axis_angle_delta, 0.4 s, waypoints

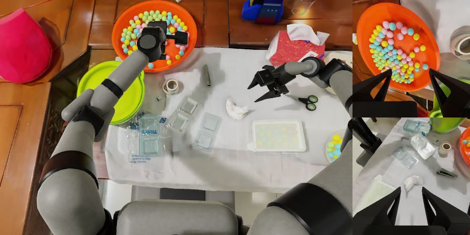R 402 -236 146, -28 61 -74, 91 42 -1, 49. L 606 107 115, 30 1 -95, -95 0 -30, 89. Camera 86 -13 907, 28 5 -96, 4 -100 -4

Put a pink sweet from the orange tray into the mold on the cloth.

right position: 0.0 0.0 0.0; rotation: -0.55 -0.29 -0.79 0.2; gripper: 5.0
left position: 0.0 0.1 -0.3; rotation: -0.59 -0.23 0.77 4.4; gripper: 4.6
